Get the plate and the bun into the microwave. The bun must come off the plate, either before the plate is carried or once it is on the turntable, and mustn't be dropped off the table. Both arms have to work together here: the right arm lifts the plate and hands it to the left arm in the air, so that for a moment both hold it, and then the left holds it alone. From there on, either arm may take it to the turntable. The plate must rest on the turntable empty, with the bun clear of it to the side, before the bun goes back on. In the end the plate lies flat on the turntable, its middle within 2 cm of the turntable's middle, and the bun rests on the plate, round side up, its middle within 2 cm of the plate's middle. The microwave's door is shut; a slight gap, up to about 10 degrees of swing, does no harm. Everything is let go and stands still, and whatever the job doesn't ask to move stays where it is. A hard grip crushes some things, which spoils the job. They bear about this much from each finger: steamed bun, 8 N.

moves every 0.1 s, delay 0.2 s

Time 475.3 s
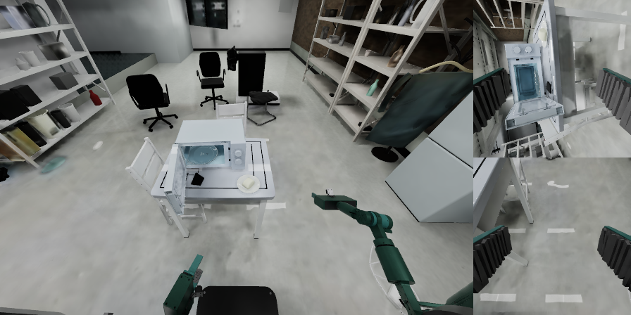C543 R616689377500566575600501499080e617642249 L463680293528534590492594467080e376639240 E500543

B516489502
B516489501
B516489501
B516488502
B516488502
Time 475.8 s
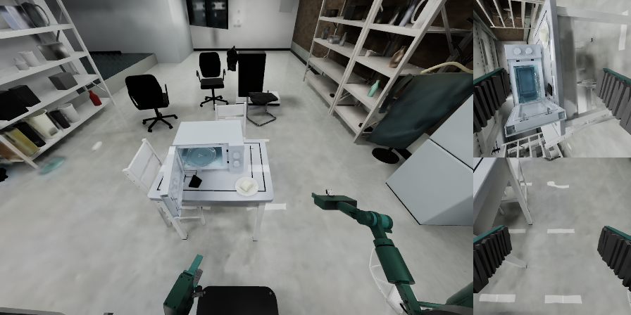C543 R616691379499566575600501500080e618644251 L464682293526534590492594467080e377641239 E500543

B516488502
B516488502
B516488502
B515489501
B515489501
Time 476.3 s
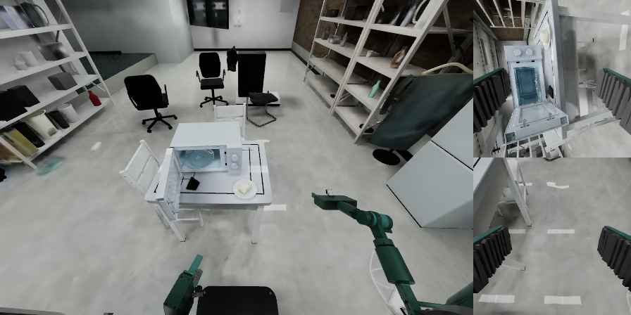C544 R614694379500566575600501499080e615646251 L461685295528534590492594467080e374644242 E500543

B516489502
B516488502
B516488502
B516488502
B516488501
